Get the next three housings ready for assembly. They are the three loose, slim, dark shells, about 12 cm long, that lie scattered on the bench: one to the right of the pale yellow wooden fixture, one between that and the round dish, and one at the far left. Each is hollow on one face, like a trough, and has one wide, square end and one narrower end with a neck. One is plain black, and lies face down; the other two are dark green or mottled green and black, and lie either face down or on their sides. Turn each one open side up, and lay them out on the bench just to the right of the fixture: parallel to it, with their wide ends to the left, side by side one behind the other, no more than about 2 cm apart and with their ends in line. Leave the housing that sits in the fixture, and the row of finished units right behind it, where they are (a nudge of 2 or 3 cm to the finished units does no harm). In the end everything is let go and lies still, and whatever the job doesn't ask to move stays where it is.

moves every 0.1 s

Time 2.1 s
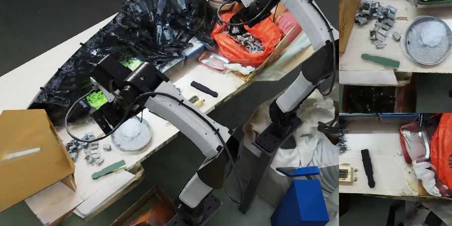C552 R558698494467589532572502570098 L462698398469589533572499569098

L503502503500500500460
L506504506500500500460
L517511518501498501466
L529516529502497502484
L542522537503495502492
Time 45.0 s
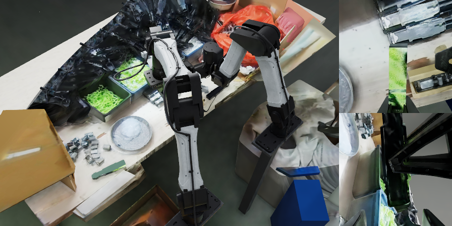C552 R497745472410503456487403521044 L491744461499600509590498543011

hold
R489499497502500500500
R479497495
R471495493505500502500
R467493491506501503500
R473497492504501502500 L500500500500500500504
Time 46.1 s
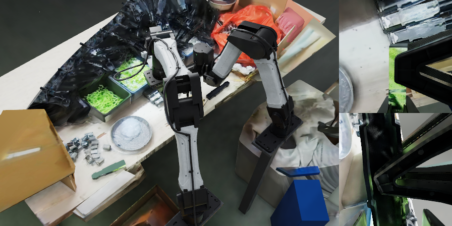C552 R488744469409505458486403519044 L491744461499600509590498544011

R497505498
R498505498
R498505498
R498505498
R498505498
R498505498
R498505498
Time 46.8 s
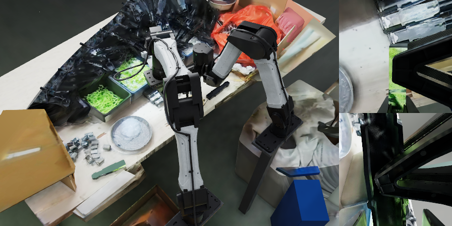C552 R488744469409505458486403518044 L491744461499600509590498544011

R499504499
R499503500
R499502500
hold
hold
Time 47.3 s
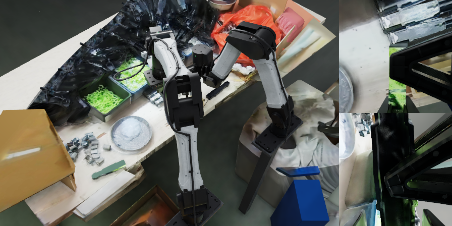C552 R488745469409506458485403518044 L491744461499600509590498544011

L500500500500500500504
L500500500500500500490
hold
hold
hold
hold
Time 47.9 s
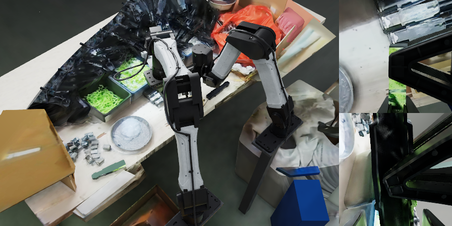C552 R488745469409506458485403518044 L491744461499600509590498544011

R500499500500500500467
R500499500500500500467
R500499500500500500484
R500500500500500500493
R500500500500500500493
R500500500500500500493
R500500500500500500504 L501500500500500500525
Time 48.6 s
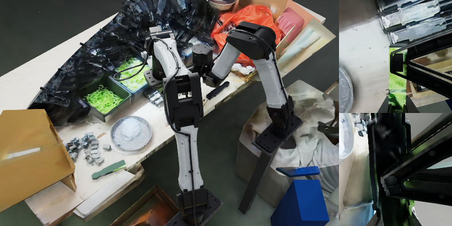C552 R487745469409506458486403518018 L491744461499600508590497544011

L500500500500500500525
R500500500500500500490 L500500500500500500518
hold
R500500500500500500504
hold
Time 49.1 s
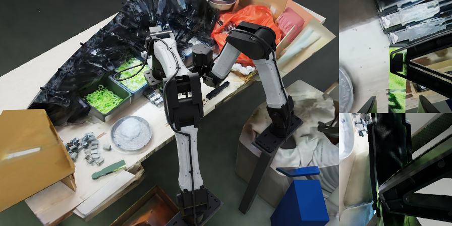C552 R487745469409506458485403518018 L491744461499600508590497544034

L500492501501500501500
L500484502
R501500500499500500490 L499474502
L499471501502499501500
R503500501494502496504 L495476492502493503500
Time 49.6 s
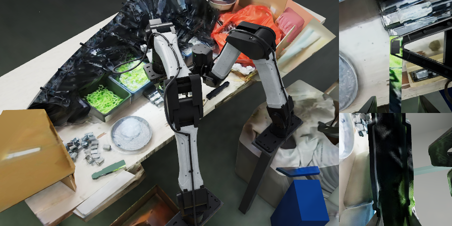C552 R487745469409506458485403518018 L491735461498600510590497544034

R504499502489503493500 L491482484501487504500
R508498504480507487500 L483489466501476507500
R513494505474510483490 L475491451501466510500
R516490505469512480490 L468492444503459513510
R516488506467514480504 L465495444504455515510
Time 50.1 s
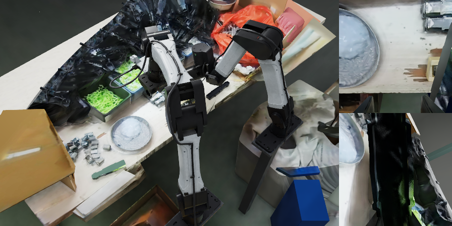C552 R490747469408515463468418547018 L485734447489599507572503569041

R517490508466516480500 L465502442504453516505
R518492510465518480500 L465507441503452516500
R518494511465519480490 L465511440503451517500
R518494511465520480490 L465513441503451517500
R519495510465521480504 L465516440503452517500
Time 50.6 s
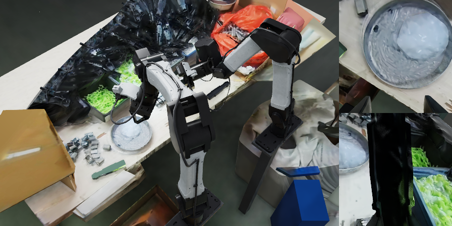C552 R495746471408530473462459583018 L472740426471596497521509597043

R519495510466522481500 L466518440503452518500
R519496511466523482490 L467521441503454518500
R518496511467524482490 L470522442503455517500
R517495512468526483504 L475519450502462515500
R515491513469527484500 L480515458502468514500
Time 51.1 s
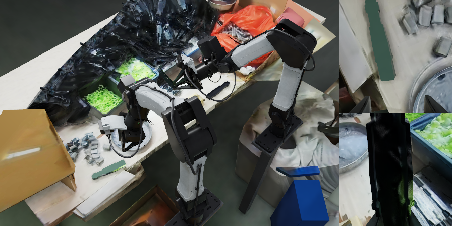C552 R502749472414547481481506598018 L461750408462591482470507595043

R512488515471528485500 L487508471502479511500
R511487516472529486490 L493504478500486508500
R511488517473530486490 L497499486500492506500
R512489516474531486504 L498498490500495506500
R512489517475532486500 L499499490499496505500
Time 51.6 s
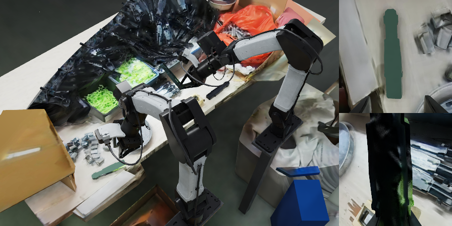C552 R509751474427567487527545585018 L458752403460589477453502588043

R512489516476533487500 L499499490499497504500
R512490517478535487490 L500499490499498504500
R513491516479536486490 L500498493499498503500
R513492516480537486504 L499497496500499503500
R513493516481537486500 L499498498
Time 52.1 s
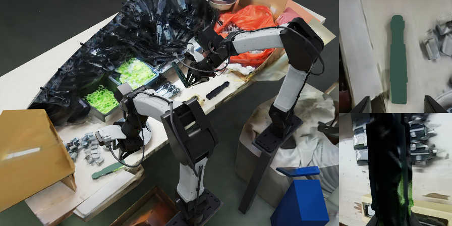C552 R516752477442581492569554548018 L457752401458587475451501587043

R513497516482538485500
R513501515483539484490
R514505515484540483490
R515506514486540483504
R515506514488541483500
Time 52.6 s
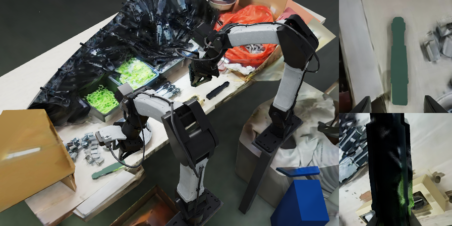C552 R522754480460592494592540503018 L457752400457587475451501587043

R516507514490542482500
R516508514492542482490
R516509513493542481490
R515510513496541482504
R515510512498540482500
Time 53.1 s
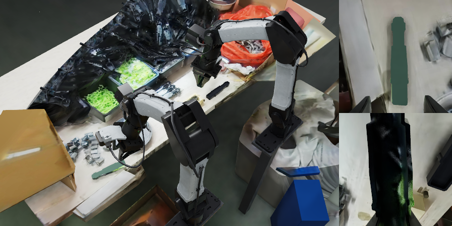C552 R529758483485599495588511453018 L457752400457587475451501587043

R513508511500534485500
R511506510502529487490
R507503508503520492490
R504501506503513495504
R502499505502507497500
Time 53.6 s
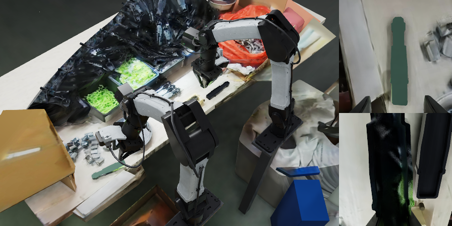C552 R533761485500600496568498427018 L457752400457587475451501587043

R501499504502504498500
R501500503501502499490
R501500502
R501500501501501499504
hold
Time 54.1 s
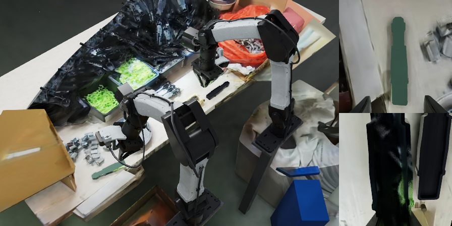C552 R534761485501600497566498425018 L457752400457587475451501587043

hold
R500500500500500500490
hold
R500500500500499500504
R502510498499500499500 L493513494499500499500
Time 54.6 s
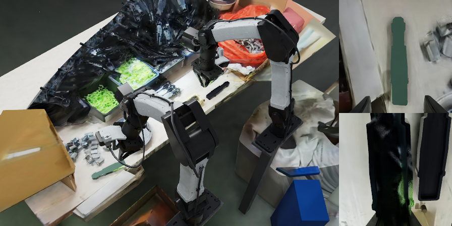C552 R534761485501600498566498425018 L457752401457587476451500587043

R505521496499501498500 L485526489
R505530496499501498500 L481539484497500497500
R508534494498502497500 L481546483495502495500
R509528494498501497490 L489545487494503494500
R508519494498501497490 L497539490495503494500
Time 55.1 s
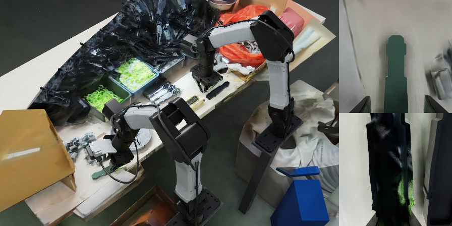C552 R534769485502600497565497424018 L448765396456587477450498587043

R504510497500501499504 L502528495496503496500
R500505500501500501500 L503521496496502496500
R502504499 L501513499497501497500
R504504498 L499508502
R504504497 L499506501
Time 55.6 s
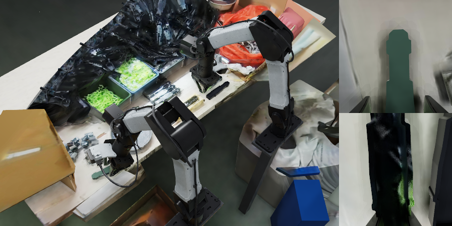C552 R533770486501600498565498424018 L449769396457587476452500588043

R504504497 L499505502
R504505497 L498505502
R504504497 L498505502
R503502498499500499490 L499505502
R503502498499500499504 L498504502
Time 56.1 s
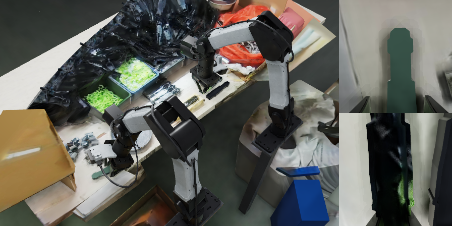C552 R533770486501600499565498424018 L449770396457587475452501588043

R503502498 L498502503
R503502498 L497499503
R503502498499500499490 L498499502
R503502498
R502502498499500499504
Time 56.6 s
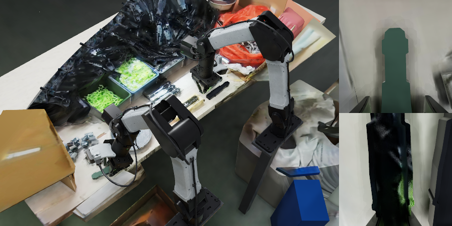C552 R533770486501600499565498424018 L448770396458587475452501588043

R502502499
R502502499
R501501499
R501501499
R501501499
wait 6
R501502499
R501504500
R501504499500500500514 L500500500501500501467
R501504499500500500512 L500500500501500501467
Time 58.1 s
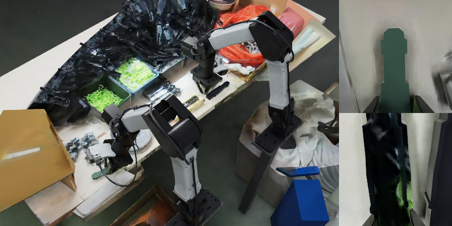C552 R534771485502600498565498424022 L448770397458587475452501588027

R499501501500500500507 L501501499500500500483
R497501503 L501501499500500500492
R496501503 L501500499500500500492
R496501504 L501500499500500500492
R493490506504500504500 L498488502503500503490
R490479508506500508500 L495476505507500507490
R488469509508500510500 L493463507511500510490
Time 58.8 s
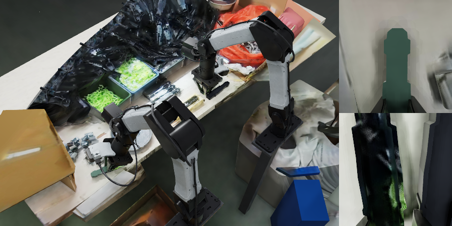C552 R535771484502600498565497424029 L447767397455587478452497588018

R486458511510500513500 L492454508513500513490
R485456511509500512500 L497460505508500507490
R488459508506500509500 L503469501504500502490
R489465502499499509500 L515477513507501493490
R483464500496498512500 L524476528514502488490
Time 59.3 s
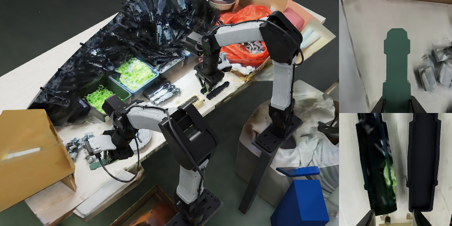C552 R536764483500600499565499424029 L449757397453587483452491587018

R475460497494496521515 L536474549526501483490
R470457495492496528515 L547475566536501479490
R469453493492496533507 L552476574541501477490
R469453490492495534500 L554476574542502475490
R471454488492494534500 L556477573541503472490
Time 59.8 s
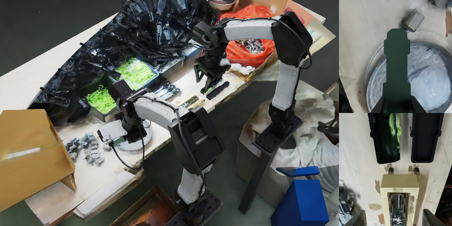C552 R531755480478596486566505425044 L463751417476596517450473582018

R472455486492494534500 L557476573540505471490
R473454486492494534500 L560479571537508468490
R474452485492494535500 L564482567534511465490
R475451485491494535500 L568491562529514461490
R476450484491494534500 L571501558524518458490
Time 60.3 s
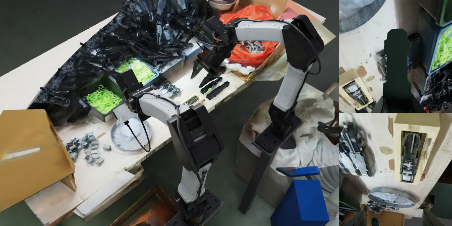C552 R523745474444578473564520426044 L481742449512574566446449567018

R477450484492494533500 L571508552518520457490
R479449484492495533500 L570507547515522458490
R483453486492496528500 L561504537511521464490
R487457488492496524500 L552499529508519469490
R491463492494497518500 L536491520506514478490
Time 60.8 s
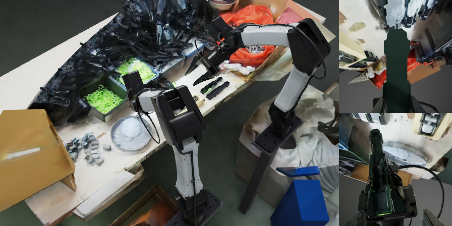C552 R517737470426557465560532426044 L498748466550551571442458570018

R494468495497498514500 L525486514504510485490
R495471498499499511500 L517487507503506490490
R496473500501499509500 L513489505502505493490
R496475501502499508500 L512493503501504494490
R496476502502499508500 L511494503501504495490
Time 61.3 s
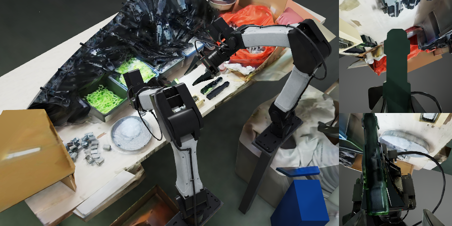C552 R516735468423551461559531425044 L502746468558543569442461572018

R496476502502499508500 L510495503500503496490
R496478502502499507500 L508495503501503497490
R496483503502500505500 L505496502
R496488503502500504500 L502498501
R497492503502500502500
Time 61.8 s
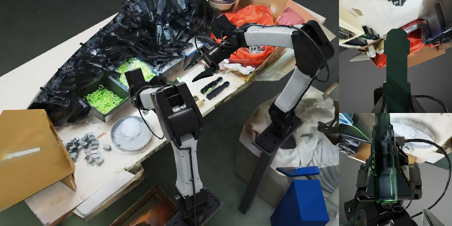C552 R516731468421547461557535426044 L505745469562540568443463574018

R498496502
R499498502
hold
R501502500
R501502500
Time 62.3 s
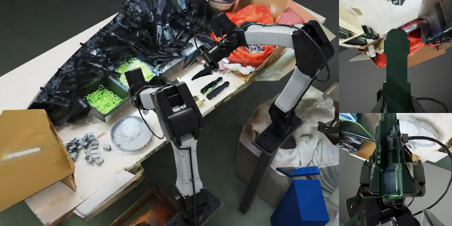C552 R515729468420546462557537426044 L505745469562540568443463574018

R501502500
hold
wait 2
R491508496
R483514493499499500500
R477520489497500499500
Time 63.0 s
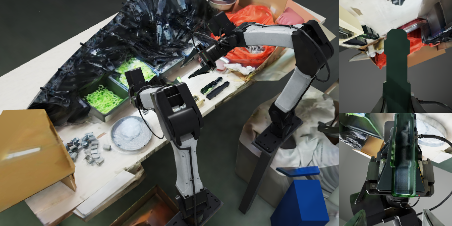C552 R511727469418544463555543429044 L505745469562540568443463574018

R477530484494500495500
R484530485493501493500
R491527488493502492500
R497520494495503494500
R500516497497503495500
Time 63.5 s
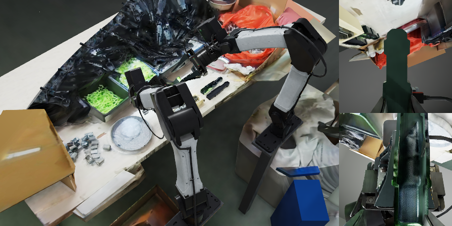C552 R505731466418543462556541428044 L505745469562540568443463574018

R502516497497502496500
R502516496497501496500
R502516495497501496500
R503515495497501496500
R503516495498501496500
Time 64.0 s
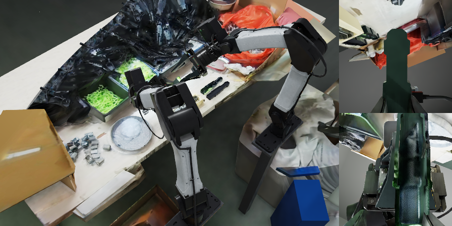C552 R505731466418543462555540427044 L505745469562540568443463573018

R503516495498500496500
R502512496498500497500
R500508497
R500505498
R500503499
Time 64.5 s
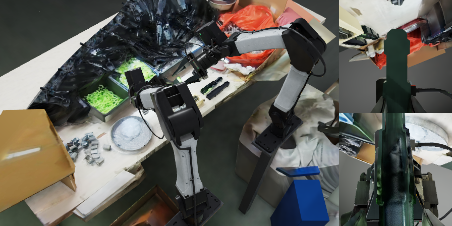C552 R505734465419545462556538426044 L505745469562540568443463573018

hold
hold
hold
R500500500500500500467
R500500500500500500467
R500500500500500500484
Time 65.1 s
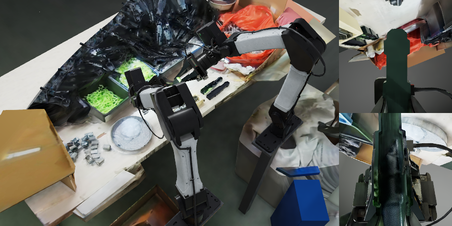C552 R505735465419545461556537426018 L504745469561540568443463573018

R500499500500500500493
R500499500500500500493
R500499500500500500493
L501501499499500500526
L501501499500500500526
L500501499500500500517
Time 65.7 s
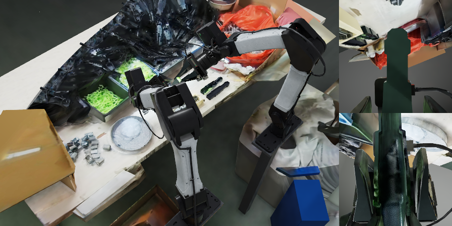C552 R505735465419545461556537426018 L505745469562540568443463573043

L500501499
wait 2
L494494497
L488488494502499501500
R500499501 L481483488503499501500
L476476483505499502500
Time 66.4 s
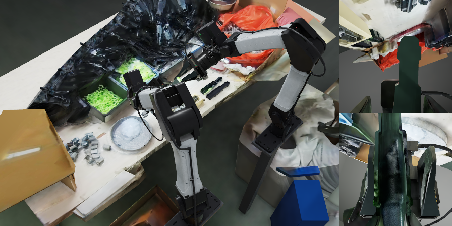C552 R505735465419545461556537426018 L503747466562543566442468575043

R502500503502501496490 L477472482506500502500
R503500506504501493490 L481468486508501503500
R505498515511503486504 L487471491508502503500
R506496524518503481500 L491477494507502502500
R508501531524503476490 L492478495507502502500
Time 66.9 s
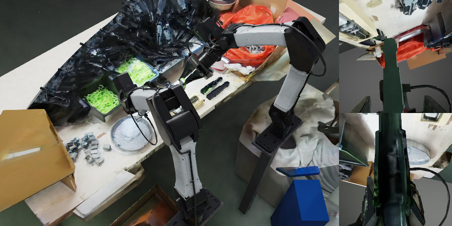C552 R510736466431563464561524424018 L498744460562543565443468576043

R510507535527503472490 L491476496507501502500
R513514538528503469504 L490476497507500502500
R515518540529504467500 L491476498507500502500
R517522542529504466500 L493477499506500501500
R518524542528505465490 L493477499506500501500
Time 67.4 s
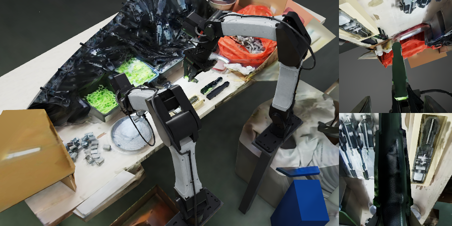C552 R516743476467593486569514428018 L497743459563543565444468576043

R520527543528506464490 L494478500506500501500
R521528542528506464504 L494479500506499501500
R522529541527507465500 L494480500505499501500
R521528541526507466500 L494480500505499501500
R518523537524506471490 L495483501505499501500
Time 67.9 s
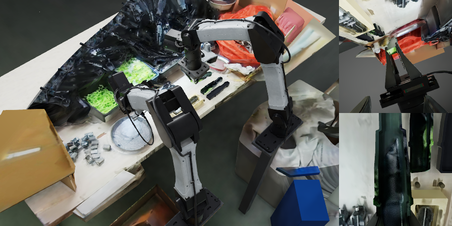C552 R525757486515598511569497428018 L496740459562541567444464575043

R514518532521505477490 L498490500
R509507524517503486504 L500496500
R504501519513502492500
R501496514509502496500
R500496510506501497490
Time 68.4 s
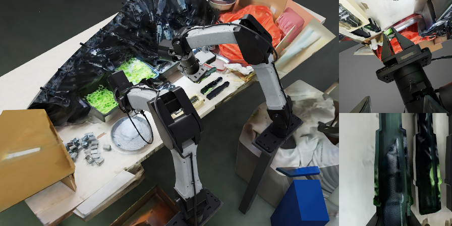C552 R528761491531592523566496425018 L496738459562540568444462574043

R500497508505501498490
R499498507504500498504
R499499506504500499500
R499499505503500499500
R500499503502500499490
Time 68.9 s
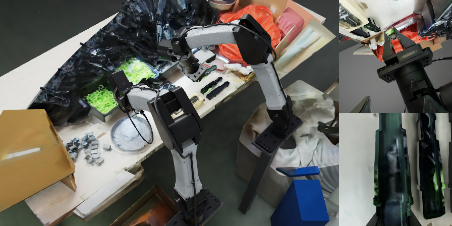C552 R528761493533591526566497425018 L495737459562540568443463573043

L500502499
R500500500500500500504 L500502499
L500502499
R500500499500500500490 L501502499
L501502499
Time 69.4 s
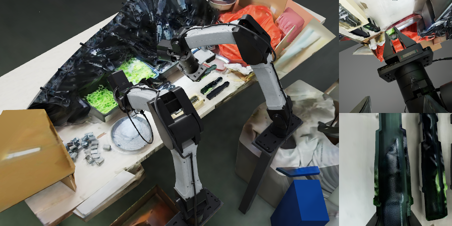C552 R528761493533590527566498425018 L495737459562540568443463573043

L501502499
R500500500500500500504 L501502499
L501502499
R505511498499500499490 L501502499
R509521497498500498490 L500502499
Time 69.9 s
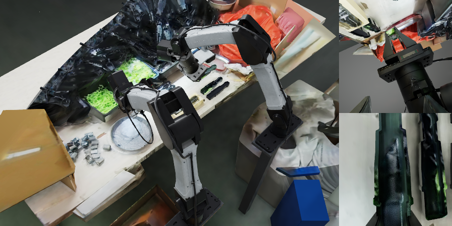C552 R528761493533591527566498425018 L495737459562540568443463573043

R511530495498500497490
R512534495498500497490
R510528496498500497490
R510520496498500497490
R504510499499500499490
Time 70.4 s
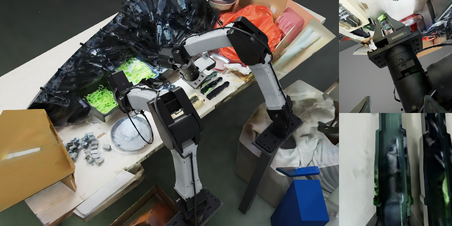C552 R530770492534590526566497425018 L495738459562540568443463573043

R501505501499500501504
R501504500
R501504500499500500490
R502504499
R501504500499500500504
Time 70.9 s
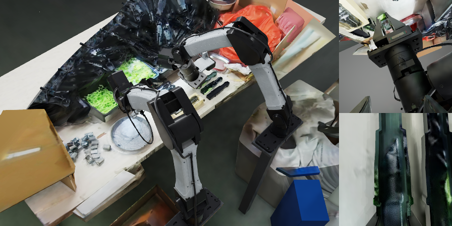C552 R529770493534590526566497425018 L495738459562540568443463573043

R501504500
R501504500499500501490
R502504500
R503503499
R504503497499500499504
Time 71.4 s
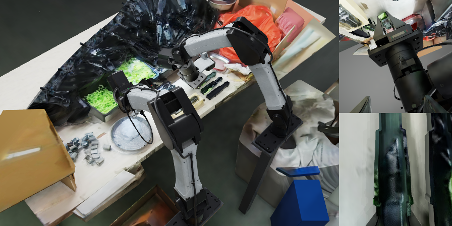C552 R529770493533591527566498425018 L495738459562540568443462573043

R503502498
R501501499499500500490
R501501498
R501501499499500500504
R501501499
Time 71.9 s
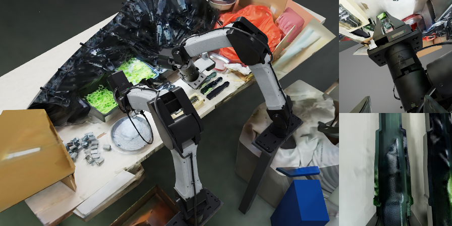C552 R529771493533590527566498425018 L495738459562540568443463573043

R501501498499500500490
R501501499
R501501498
R501501499499500500504
R502501499
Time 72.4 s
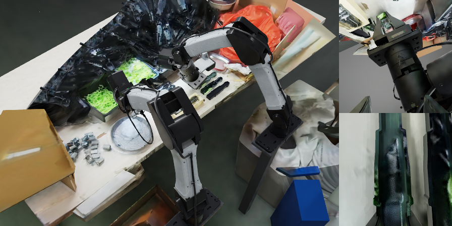C552 R529771493533590527566498425018 L495738459562540568443463573043

R501501499499500500490
R501501499
R501501499499500500504
R501502499
R501503499500500499490
